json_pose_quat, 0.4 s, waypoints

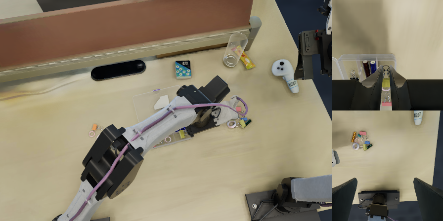R 272 -359 317, 44 -1 -90, -3 -100 0, 87. L 258 -87 42, 2 -25 -97, -99 -11 1, 10. Camera 3 43 868, 38 -6 -92, -16 -99 0
{"right": {"position": [0.272, -0.359, 0.317], "rotation": [0.001, 0.974, -0.015, 0.228], "gripper": 0.087}, "left": {"position": [0.258, -0.087, 0.042], "rotation": [0.089, 0.739, -0.661, 0.092], "gripper": 0.010}}

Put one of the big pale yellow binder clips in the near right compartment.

{"right": {"rotation": [0.001, 0.973, -0.015, 0.228]}, "left": {"position": [0.257, -0.086, 0.041], "rotation": [0.088, 0.740, -0.661, 0.090], "gripper": 0.025}}
